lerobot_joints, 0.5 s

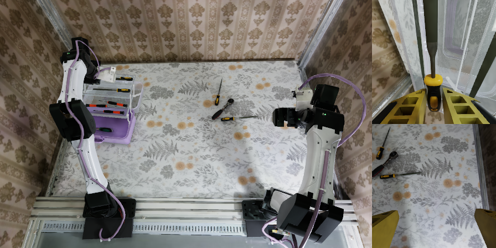R joints -22 66 66 -57 -11 -17, 281 -370 226, 57 -1 -82, 0 -100 1, 93. L joints 8 133 131 -62 -2 106, 539 414 148, 41 11 -90, -91 10 -40, 16. Camera -150 -38 954, 48 5 -87, 2 -100 -5
{"right_j1.pos": -22.1, "right_j2.pos": 65.9, "right_j3.pos": 66.1, "right_j4.pos": -57.0, "right_j5.pos": -11.5, "right_j6.pos": -17.2, "right_grip.pos": 100, "left_j1.pos": 7.6, "left_j2.pos": 132.8, "left_j3.pos": 130.7, "left_j4.pos": -62.2, "left_j5.pos": -1.9, "left_j6.pos": 105.9, "left_grip.pos": 17}

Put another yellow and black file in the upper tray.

{"right_j1.pos": -22.1, "right_j2.pos": 65.9, "right_j3.pos": 66.1, "right_j4.pos": -57.0, "right_j5.pos": -11.5, "right_j6.pos": -17.2, "right_grip.pos": 100, "left_j1.pos": 8.3, "left_j2.pos": 133.5, "left_j3.pos": 130.7, "left_j4.pos": -59.9, "left_j5.pos": -2.1, "left_j6.pos": 105.9, "left_grip.pos": 0}
